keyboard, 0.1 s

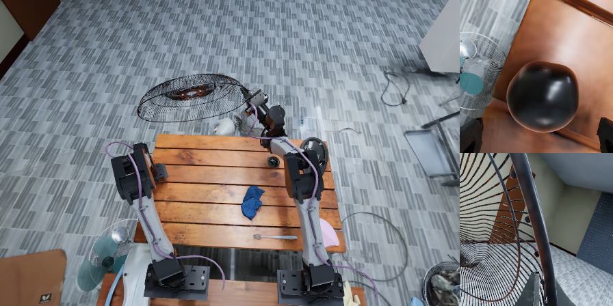R 46 738 732, -60 -27 76, 80 -31 52, 3. L -357 1086 527, -9 97 21, 93 1 37, 80. Camera 1112, -1 85 52, 100 1 0

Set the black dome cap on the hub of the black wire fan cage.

R> x3 L> f3 w1 x1
